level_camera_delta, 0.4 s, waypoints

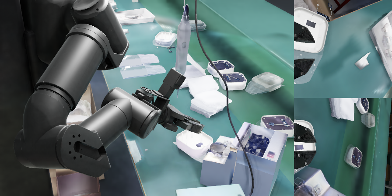R 159 652 915, 71 56 43, 52 0 -85, 18. L -227 679 1776, 16 78 60, 96 0 -27, 35. Camera 754, 0 51 86, 100 0 0

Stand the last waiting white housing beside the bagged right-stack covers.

R500500500500500500501 L498505497500500501499
